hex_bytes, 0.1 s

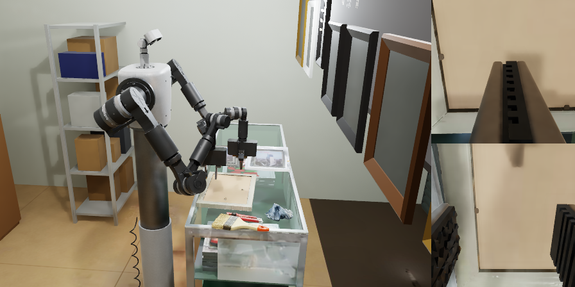R -21 768 1653, 1 100 0, 99 -1 -16, 40. L 131 778 1786, -2 100 -1, -99 -2 16, 0. Camera 877, 0 34 94, 100 0 0

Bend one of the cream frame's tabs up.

8267888B08008008008177F37878C1800800800FFF
